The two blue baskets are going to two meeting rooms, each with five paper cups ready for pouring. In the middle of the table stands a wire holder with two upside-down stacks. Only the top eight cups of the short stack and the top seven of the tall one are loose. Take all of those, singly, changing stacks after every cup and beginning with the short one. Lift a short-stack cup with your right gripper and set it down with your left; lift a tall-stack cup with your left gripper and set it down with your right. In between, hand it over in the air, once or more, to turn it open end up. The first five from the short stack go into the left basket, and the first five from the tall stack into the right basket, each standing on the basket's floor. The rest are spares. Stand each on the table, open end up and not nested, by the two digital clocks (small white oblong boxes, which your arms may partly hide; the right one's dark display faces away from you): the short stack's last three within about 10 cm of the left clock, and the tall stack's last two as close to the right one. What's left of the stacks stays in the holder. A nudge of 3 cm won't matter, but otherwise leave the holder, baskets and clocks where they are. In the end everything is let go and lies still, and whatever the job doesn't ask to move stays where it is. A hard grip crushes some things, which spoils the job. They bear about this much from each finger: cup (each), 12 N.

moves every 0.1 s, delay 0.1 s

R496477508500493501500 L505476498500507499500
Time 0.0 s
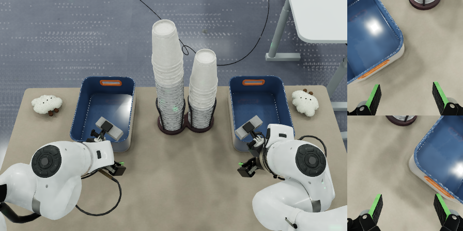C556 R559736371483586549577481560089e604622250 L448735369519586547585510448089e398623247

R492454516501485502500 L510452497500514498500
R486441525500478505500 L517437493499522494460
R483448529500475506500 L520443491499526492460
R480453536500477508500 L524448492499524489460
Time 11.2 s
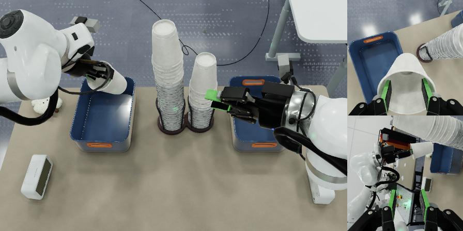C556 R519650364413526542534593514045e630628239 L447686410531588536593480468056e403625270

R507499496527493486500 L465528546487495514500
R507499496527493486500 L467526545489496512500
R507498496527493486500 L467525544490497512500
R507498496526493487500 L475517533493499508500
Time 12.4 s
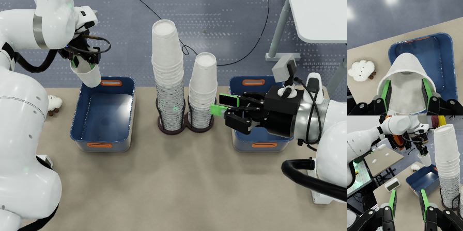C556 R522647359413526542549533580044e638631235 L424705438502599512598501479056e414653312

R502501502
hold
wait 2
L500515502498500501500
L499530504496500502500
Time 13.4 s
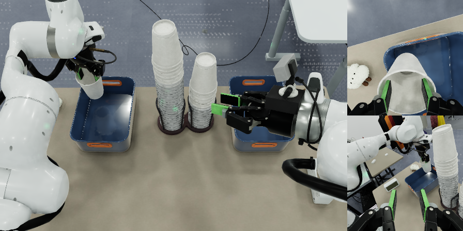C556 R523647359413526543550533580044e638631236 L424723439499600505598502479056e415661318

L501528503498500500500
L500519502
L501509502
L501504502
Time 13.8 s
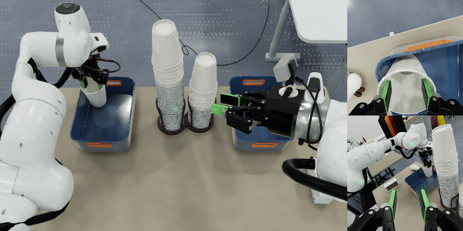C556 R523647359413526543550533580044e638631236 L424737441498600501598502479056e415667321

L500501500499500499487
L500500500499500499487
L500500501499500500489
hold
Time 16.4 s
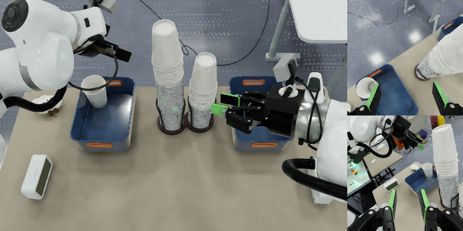C556 R523647360413526543550533580044e638631236 L462666418541575552583494444089e406625271

L533451477514509492500
L533454477514509492500
L531456478514509492500
L523468484510506494500
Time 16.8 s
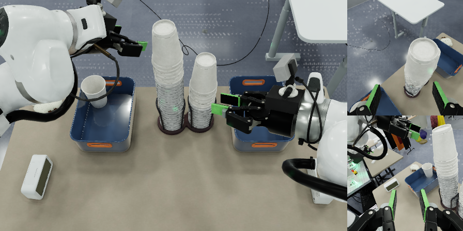C556 R523647360413526543550533580044e638631236 L476644410556558559574498433089e402623262

L515478489507504496500
L506493496503502499500
L503498497
L501502498
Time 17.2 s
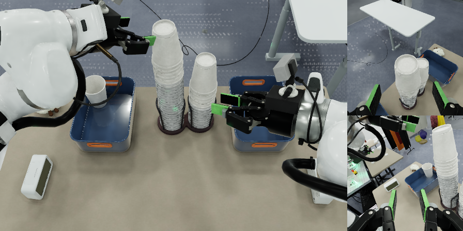C556 R523647360413526543550533580044e638631236 L481636406562550561570499429089e401623259

L500501499
hold
L509508507
L519514516
L525518523
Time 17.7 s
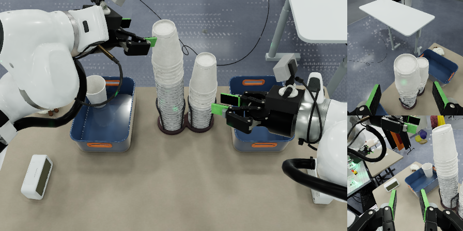C556 R523647360413526543550533580044e638631236 L481637406562550561570500429089e401623259

L525516523
L521514520
L522514520
L516511515501500500479
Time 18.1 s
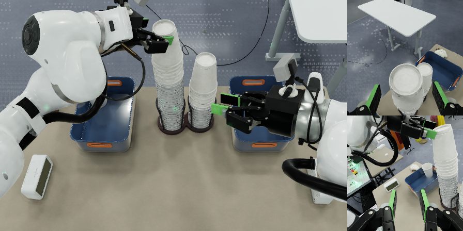C556 R523647360413526543550533580044e638631236 L491645415562551561570500429089e409625269

L510507509501500500479
L502505502501500500481
L501508500500500500491
L501513500
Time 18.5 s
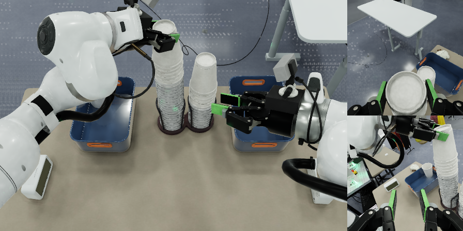C556 R523647360413526543550533580044e638631236 L495650420561550561570500429068e412627274

L501514500
L501510500
L500508500
L500496499
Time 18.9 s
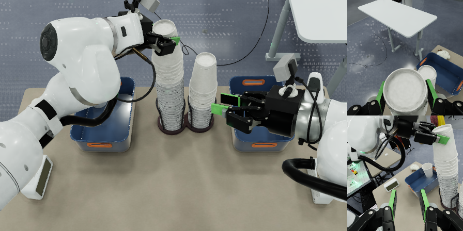C556 R523647360413526543550533580044e638631236 L496652420562549561571500429068e413627274

L500483499
L500460500
L500445500
L500443499
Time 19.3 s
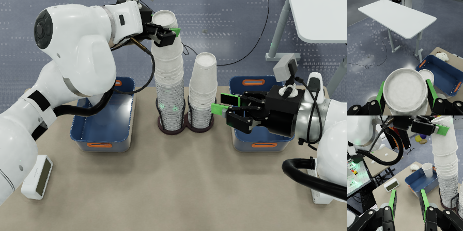C556 R523647360413526543550533580044e638631236 L496641420562550561570500429068e412627274

L501447499
L502461489
L501472478
L501489467490496492500
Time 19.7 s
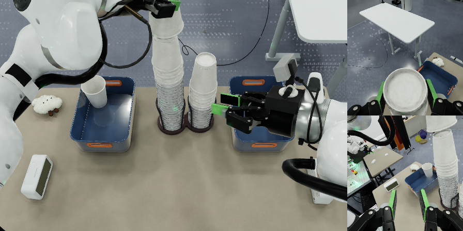C556 R523647360413526543550533580044e638631236 L496622418562550561570500429068e413628275

L502499463480492484500
L501510467477491481500
L502512470478491481500
L501519475478491481500
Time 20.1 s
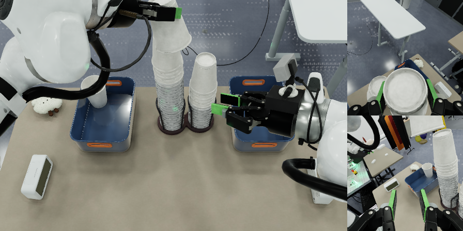C556 R523647360413526543550533580044e638631236 L497621403567551554573465442068e406624266

L501524479478491481500
L502528481478492481500
L502528481478491481500
L501526481477491481500
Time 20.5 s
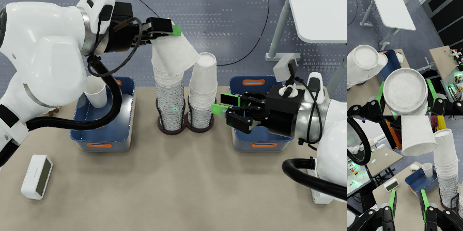C556 R523647360413526543550533580044e638631236 L498631394575547547564429470068e401623259

L501526481478491481500
L502527481478491481500
L501528481478491481500
L501527481478491481500
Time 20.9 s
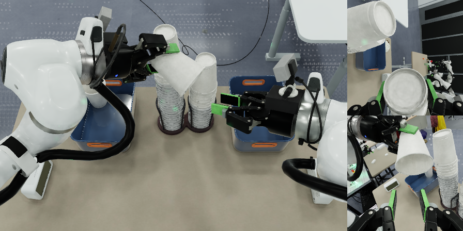C556 R523647360413526543550533580044e638631236 L498642386581540542542409506068e397623253

L500526481478491481500
L501526481479491482500
L501525482479492482500
L500517488485494487500
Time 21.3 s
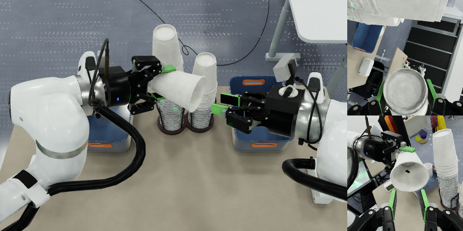C556 R523647360413526543550533580044e638631236 L499653379586530541512409540068e393623249

L500511492491496491500
L500503497496498496500
L500502497
hold
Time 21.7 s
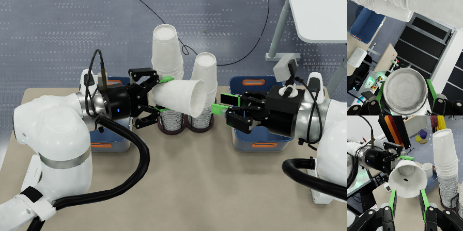C556 R523647360413526543550533580044e638631236 L499658376587525542500414552068e391623248

hold
hold
hold
R488504506500498500500
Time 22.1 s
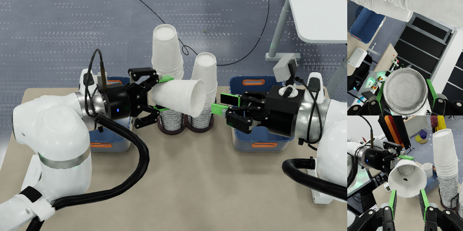C556 R523647360413526543550533580044e637631237 L499657376587526542500414551068e391623248

R476508512499496499500
R469510517499497499500
R471507517
R484502508500500501512
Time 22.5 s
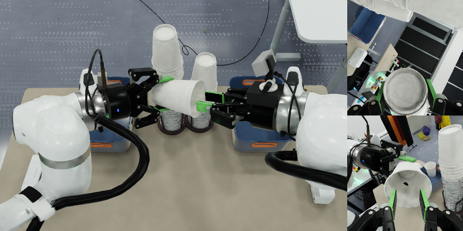C556 R513651364412528539547534581044e632628244 L499657376587526542500414551068e391623248

R495501503500500501512
R498500502501500501511
R493501502
R488504505
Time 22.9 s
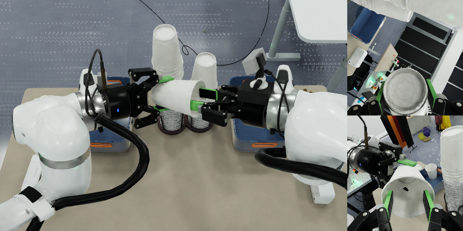C556 R510651366412527539547534582056e629627247 L499657376587526542500414551068e391623248

R488504507
R493502504
R497500501 L504499498
L504499497
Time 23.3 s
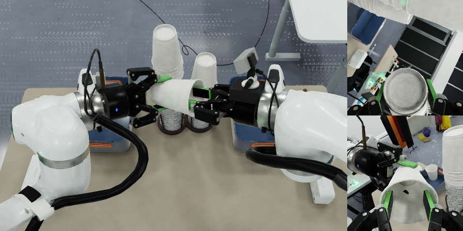C556 R506653368412527539547534582057e626625250 L498658377586526543500414552068e391623248

L503499498
L503500499
L503500499
L502500499
L502500499
L502500499
L502500499
L502500499
L502500499
L502500499
L502500499
R500500499 L501499498500500500521
R501499498 L500499498500500500521
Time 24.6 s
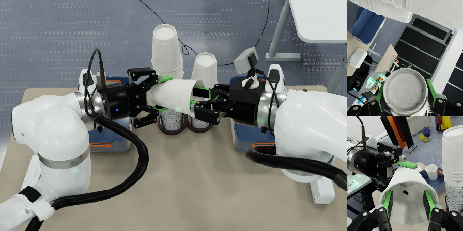C556 R507653368412527539547534582057e627625250 L498658376587526543500414551068e391623248

R516496494499500499500 L488496494500500500519
R532493489 L472496494500498500510
R542500496496499495500 L469494490
R541510507494499491500 L474496490
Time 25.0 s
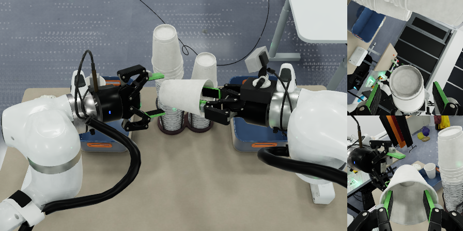C556 R512651366413528540548534581057e630627247 L495656374587525542500414551089e388623245

R538524528490500484500 L482498495501500501500
R537526536489500482500 L484499497502501502500
R538528540488500481500 L488498497510503505500
R538527539489501482500 L489498497517504509500
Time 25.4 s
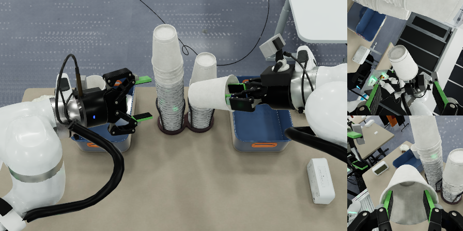C556 R529659375420549535554534577057e625625245 L488653369587525542501413550089e382625239

R538527539490503482500 L492498496523506511460
R538528540491504482500 L493499496526507513460
R536527540491505482500 L493498497527507512460
R536527540491505483500 L493497496528507512467
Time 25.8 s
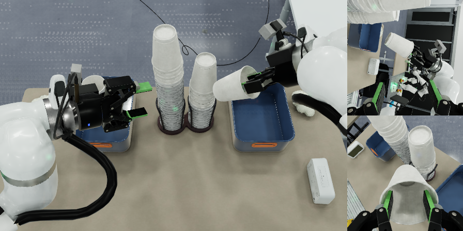C556 R545672392437572529565528571057e612623258 L486652367587526542520404518077e380626236

R537527540491506483500 L493497496528507513476
R538527541491507484500 L493498496527507513486
R537526540492509484500 L493498497527507513495
R537526541492509485500 L492498496528507513500
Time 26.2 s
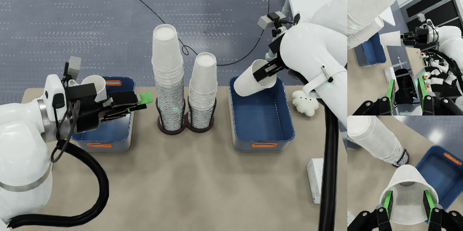C556 R560684409460589523577519561057e598626276 L485650364587526541538411475043e378627234

R537527540491510485500 L492498496528507513500
R538527541491511486500 L493498496527507513500
R536524539492512487500 L494498497526506512500
R534522537492512488500 L494497497525506512500
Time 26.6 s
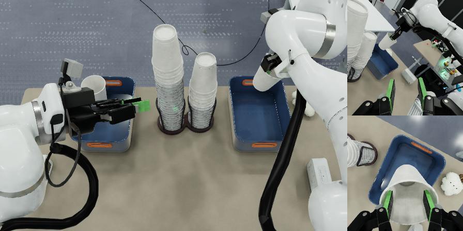C556 R577699428486598515589506545057e587640299 L483648361587526542549443434044e374629232

R525514526494509491500 L494499498519505509500
R517509519496506494500 L494500501512503506500
R506500507498503498500 L496501502506501502500
R503497501 L497501502
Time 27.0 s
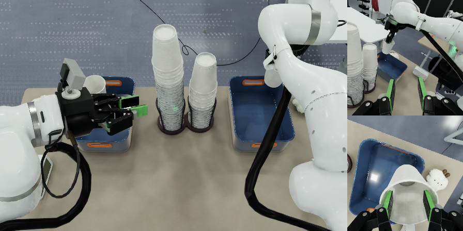C556 R586706438500600509594497534057e587655315 L482647359587526542548466419044e372629231

R501498499 L496501503
L496501504
R501499499 L497501503
L497501503
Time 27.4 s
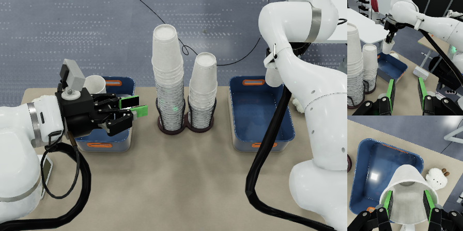C556 R586705438500600508594497534057e587656317 L482647359587526542548467419044e372630231

L498501502
hold
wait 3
R499515502499500499500
R497530504497500498500
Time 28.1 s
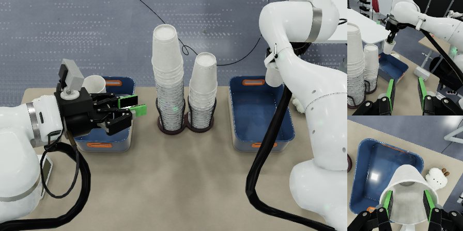C556 R586706438500600508594498533057e587657317 L481647360587525542549467419044e372630231

R497548507495500497500
R498554508494500498500
R501548506496500499500
R501540503
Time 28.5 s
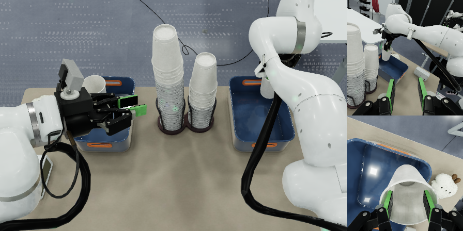C556 R585723440503600501594497534057e586664321 L481647360587525542549467419044e372630231

R498526500
R499520498
R501509499
R501504500
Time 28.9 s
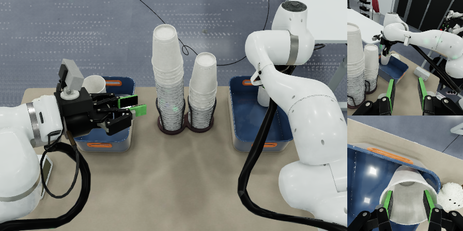C556 R585737440503600500594497533057e585666322 L481647360587525542549467419044e372630231

R500500500500500500487
R500500500500500500487
R500500500500500500489
hold
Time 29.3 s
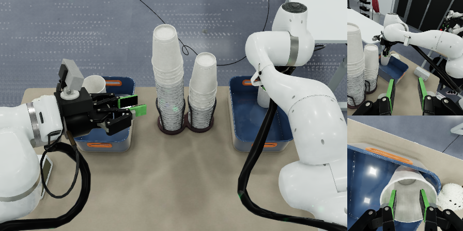C556 R585737440502600500594498533044e585666322 L481647360587525542549467419044e372630231

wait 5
R499479499501500501500
R497459499502499501500
R487448492506495505500
R479455487510492508500
